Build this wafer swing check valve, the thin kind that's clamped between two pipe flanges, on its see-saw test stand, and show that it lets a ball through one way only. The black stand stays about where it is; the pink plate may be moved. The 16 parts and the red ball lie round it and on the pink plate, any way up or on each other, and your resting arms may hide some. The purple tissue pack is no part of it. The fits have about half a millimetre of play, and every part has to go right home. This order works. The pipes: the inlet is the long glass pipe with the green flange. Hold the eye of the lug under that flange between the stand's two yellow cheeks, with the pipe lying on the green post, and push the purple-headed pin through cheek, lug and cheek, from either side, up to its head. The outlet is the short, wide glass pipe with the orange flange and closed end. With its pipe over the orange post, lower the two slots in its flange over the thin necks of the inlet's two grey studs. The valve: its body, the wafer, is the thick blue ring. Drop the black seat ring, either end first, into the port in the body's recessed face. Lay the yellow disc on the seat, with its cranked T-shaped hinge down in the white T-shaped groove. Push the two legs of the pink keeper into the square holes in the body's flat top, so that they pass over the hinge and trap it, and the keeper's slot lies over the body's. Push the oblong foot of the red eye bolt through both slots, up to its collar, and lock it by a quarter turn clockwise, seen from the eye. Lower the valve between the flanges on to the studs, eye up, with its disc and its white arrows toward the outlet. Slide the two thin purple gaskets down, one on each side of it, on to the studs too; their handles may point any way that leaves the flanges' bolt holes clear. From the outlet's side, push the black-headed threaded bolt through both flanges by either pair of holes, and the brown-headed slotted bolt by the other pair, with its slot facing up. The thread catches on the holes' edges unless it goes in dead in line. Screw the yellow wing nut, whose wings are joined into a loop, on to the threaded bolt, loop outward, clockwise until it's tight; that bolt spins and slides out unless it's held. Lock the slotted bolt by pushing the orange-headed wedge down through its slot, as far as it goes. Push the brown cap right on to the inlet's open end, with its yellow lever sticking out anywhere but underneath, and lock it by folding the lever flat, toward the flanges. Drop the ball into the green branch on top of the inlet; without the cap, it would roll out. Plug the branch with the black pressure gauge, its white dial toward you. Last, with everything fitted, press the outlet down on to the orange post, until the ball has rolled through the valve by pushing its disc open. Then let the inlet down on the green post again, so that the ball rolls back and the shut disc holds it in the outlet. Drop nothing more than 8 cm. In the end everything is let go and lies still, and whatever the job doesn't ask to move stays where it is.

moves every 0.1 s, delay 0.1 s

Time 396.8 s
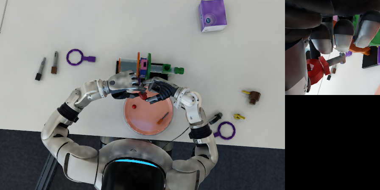C583 R500685274417528451548489413031e552684224 L497685272569555453573449546008e429678241

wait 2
R500500501500500500516
R500500501500500500516
R501500501500500500514
R501501500
hold
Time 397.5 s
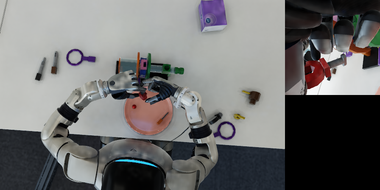C583 R500685274417528451548490413040e552684224 L497685272568556453573450546008e429678241

hold
hold
R505498503
R509497505
R511495507
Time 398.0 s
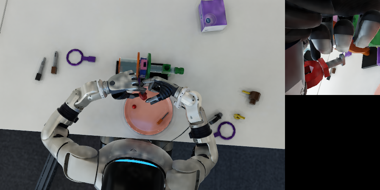C583 R501685275418529451548489413040e552684224 L497685272568556453573450546008e429678241

R508496505
R507496504
R507496504
R509496505
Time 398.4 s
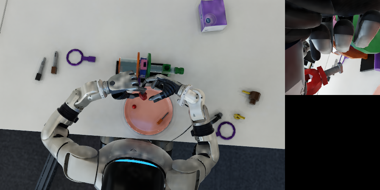C583 R504684276418529451548489413040e553683225 L497685272568556453573450546008e429678241

R509496505
R509496505
R506496503
R504497502
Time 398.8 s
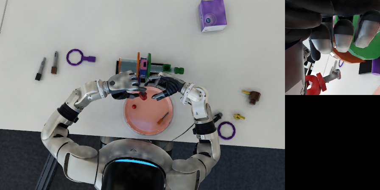C583 R506684278418528451548489413040e553682226 L497685272568556453573450546008e429678241

R502497501
R502498501
R502498501
R502498501
R501498501
hold
